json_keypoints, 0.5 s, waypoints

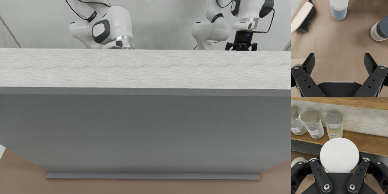R 613 -86 328, 79 17 -60, 20 -98 0, 77. L 372 448 273, 47 0 -88, 0 -100 0, 88. Camera 1055 -30 879, -60 0 -80, -1 100 1
{"right": {"points": [518.4, -106.1, 399.3, 602.8, -38.9, 327.7, 622.6, -133.6, 327.6]}, "left": {"points": [316.0, 447.6, 379.1, 371.9, 394.2, 272.7, 371.9, 501.8, 273.1]}}

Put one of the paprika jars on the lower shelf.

{"right": {"points": [558.2, -136.5, 357.9, 654.1, -108.2, 285.7, 654.1, -165.3, 285.9]}}
